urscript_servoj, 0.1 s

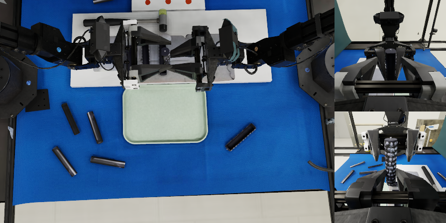R joints 0 10 51 -2 -59 1, -2 -3 170, -2 100 -2, 100 2 0, 19. L joints 1 3 51 3 -54 -2, 1 7 208, -1 -100 0, -100 1 0, 50. Camera -268 10 925, 19 -1 -98, -4 -100 0
servoj([-0.0070, 0.1742, 0.8814, -0.0319, -1.0378, 0.0248]) # right
rq_move(178) # right
servoj([0.0165, 0.0502, 0.8845, 0.0476, -0.9401, -0.0331]) # left
rq_move(53) # left

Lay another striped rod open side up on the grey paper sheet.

servoj([-0.0077, 0.1705, 0.8812, -0.0240, -1.0417, 0.0233]) # right
rq_move(231) # right
servoj([0.0125, 0.0492, 0.8894, 0.0381, -0.9406, -0.0303]) # left
rq_move(69) # left
